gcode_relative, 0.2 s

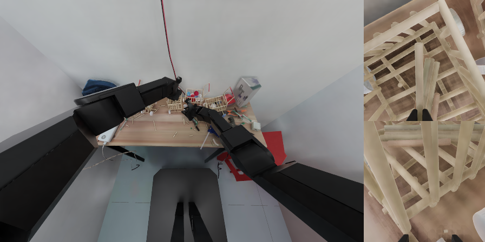R 633 10 22, 53 66 -53, 78 -62 1, 28. L 684 72 87, 28 -11 -95, -48 -88 -4, 3. Base. Camera 218 27 608, 49 0 -87, -1 -100 0

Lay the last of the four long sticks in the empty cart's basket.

T1 G91 G1 X0.0 Y0.0 Z0.0 A0.0 B0.0 C0.0 S22.5
T2 G91 G1 X0.0 Y-0.8 Z-0.7 A0.0 B0.0 C0.0 S1.1
